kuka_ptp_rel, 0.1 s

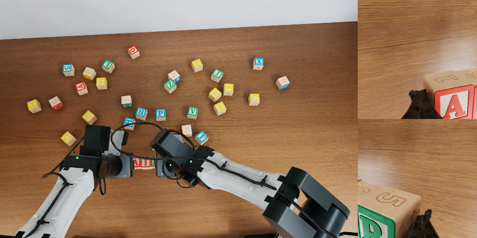R joints 50 100 55 -19 -3 50, 240 57 69, 24 37 -90, 6 -93 -37, 0. L joints -9 77 35 -31 18 -8, 242 162 63, 22 -33 -92, -8 -94 32, 0. Camera 36 15 924, 37 -1 -93, -5 -100 -1

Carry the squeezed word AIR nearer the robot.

R: PTP_REL {A1 -0.01, A2 1.49, A3 -0.50, A4 1.57, A5 -0.04, A6 -0.10}
L: PTP_REL {A1 -0.05, A2 1.57, A3 -0.82, A4 1.89, A5 -0.05, A6 -0.04}
